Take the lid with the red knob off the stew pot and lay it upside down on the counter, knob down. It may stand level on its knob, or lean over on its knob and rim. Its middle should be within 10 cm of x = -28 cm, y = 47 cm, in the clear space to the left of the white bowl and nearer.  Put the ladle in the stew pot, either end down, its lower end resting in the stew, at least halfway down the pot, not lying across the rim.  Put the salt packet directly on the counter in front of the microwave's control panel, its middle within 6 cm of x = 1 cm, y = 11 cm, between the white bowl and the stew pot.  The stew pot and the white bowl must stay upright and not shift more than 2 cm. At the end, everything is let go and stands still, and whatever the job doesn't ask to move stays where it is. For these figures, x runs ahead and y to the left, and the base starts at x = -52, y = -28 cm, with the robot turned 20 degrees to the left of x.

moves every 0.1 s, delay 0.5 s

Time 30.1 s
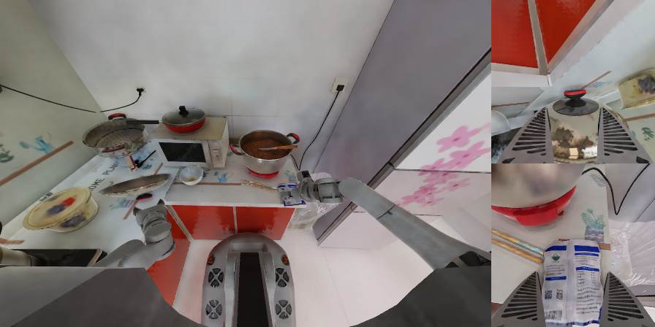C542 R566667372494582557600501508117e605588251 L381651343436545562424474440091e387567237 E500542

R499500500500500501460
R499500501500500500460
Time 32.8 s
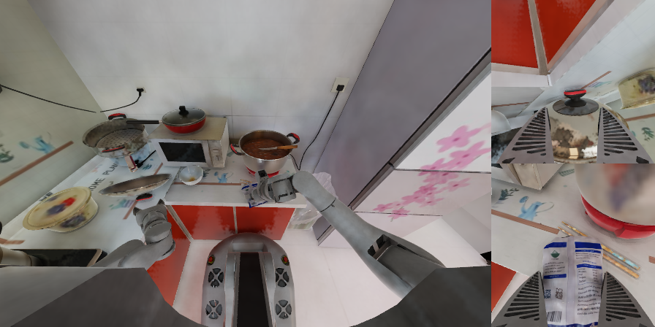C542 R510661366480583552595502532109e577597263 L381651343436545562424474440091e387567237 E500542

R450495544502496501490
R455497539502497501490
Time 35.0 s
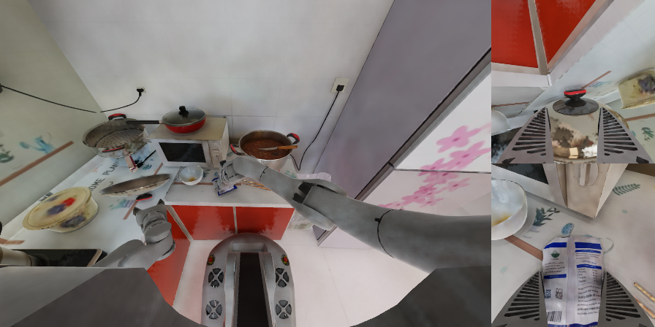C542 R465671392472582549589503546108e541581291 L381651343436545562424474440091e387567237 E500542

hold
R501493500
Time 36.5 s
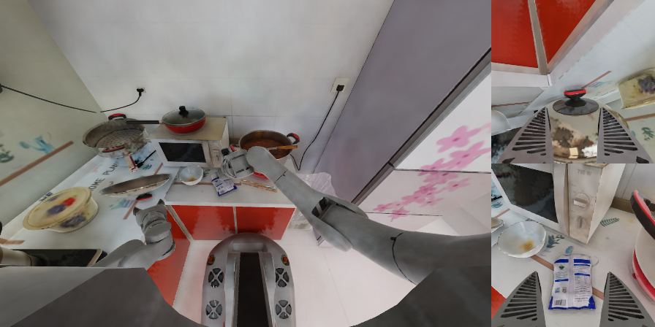C542 R468640386467573560588502547118e552590282 L381651343436545562424474440091e387567237 E500542

R502503499
R502503499
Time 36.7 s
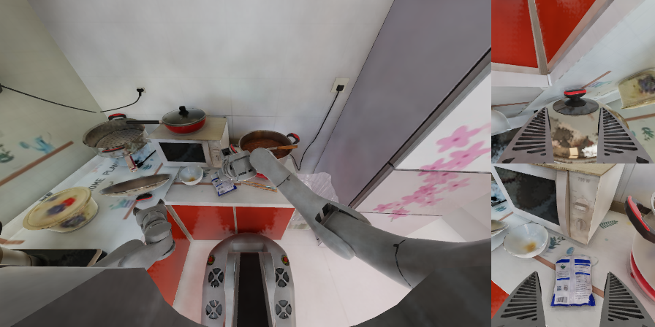C542 R468638384466572561588503547118e552592279 L381651343436545562424474440091e387567237 E500542

R501503499
R501502499
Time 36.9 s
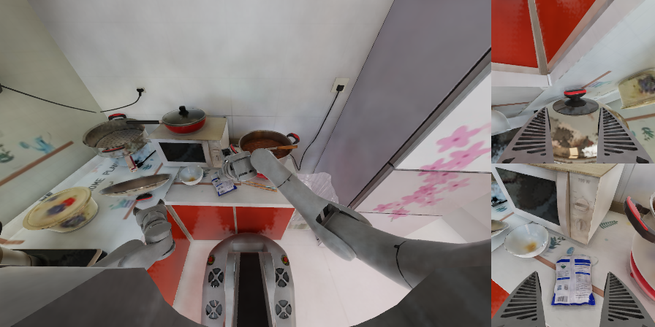C542 R469637383466572561588503547118e553592279 L381651343436545562424474440091e387567237 E500542

hold
hold
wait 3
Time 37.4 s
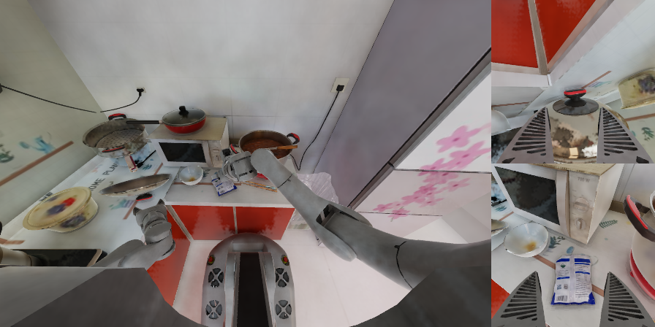C542 R469638383466572561588503547118e553592279 L381651343436545562424474440091e387567237 E500542

hold
hold
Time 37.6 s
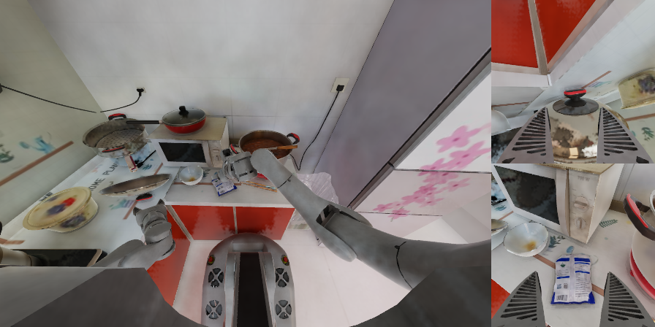C542 R469638383466572560588503547118e553592279 L381651343436545562424474440091e387567237 E500542

hold
hold
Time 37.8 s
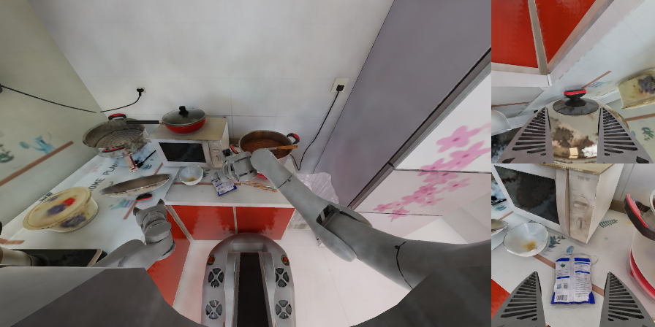C542 R469638383466572560588503547118e553592279 L381651343436545562424474440091e387567237 E500542

hold
hold
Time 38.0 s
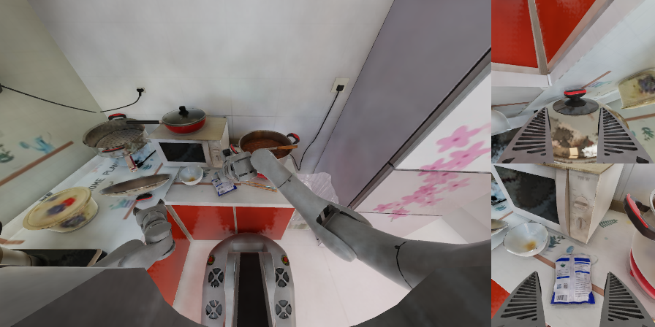C542 R469638383466572560588503547118e553592279 L381651343436545562424474440091e387567237 E500542

hold
hold
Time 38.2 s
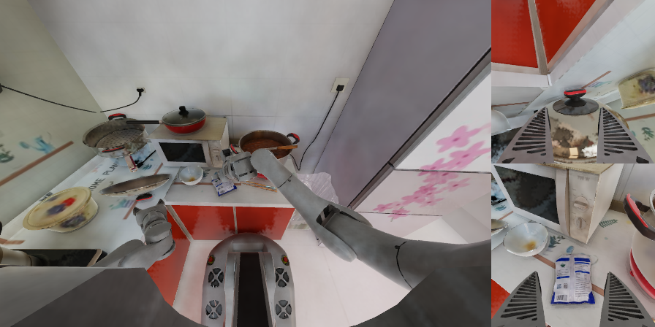C542 R469638383466572560588503547118e553592279 L381651343436545562424474440091e387567237 E500542

hold
hold
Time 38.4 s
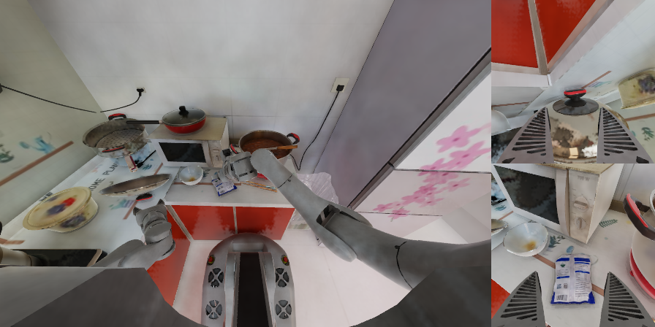C542 R469638383466572560588503547118e553592279 L381651343436545562424474440091e387567237 E500542

done
